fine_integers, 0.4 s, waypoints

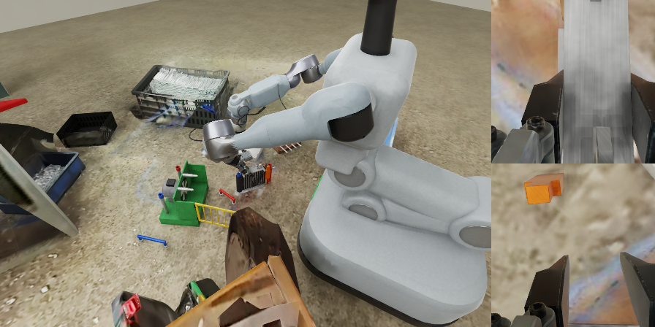R 497 -129 125, 0 0 -100, -57 -82 1, 30. L 373 -28 108, -36 -44 -82, -77 64 0, 29. Camera -36 773 1090, 34 -62 -71, -88 -48 0
49675,-12914,12462,29952,-9335,-57,3003,37320,-2803,10841,10969,-23227,3437,2898

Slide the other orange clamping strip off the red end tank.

35174,-12923,16937,29684,-10217,-99,2956,37335,-2793,10851,10968,-23244,3436,0
